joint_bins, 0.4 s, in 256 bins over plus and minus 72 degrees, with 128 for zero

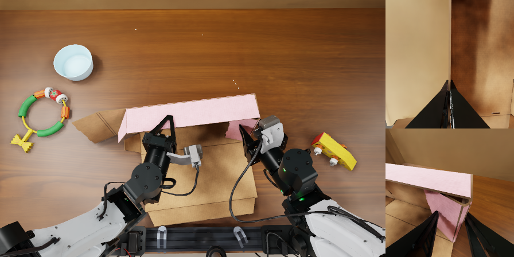R joints 24 69 3 49 1 -1, 283 -122 126, 87 39 -30, 41 -91 1, 46. L joints -45 72 9 55 -34 83, 281 85 176, 96 -23 -13, -14 -2 -99, 3. Camera 65 30 788, 30 0 -95, -1 -100 0

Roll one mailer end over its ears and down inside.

140 167 128 173 159 133 84 128 128 128 128 127 128 0
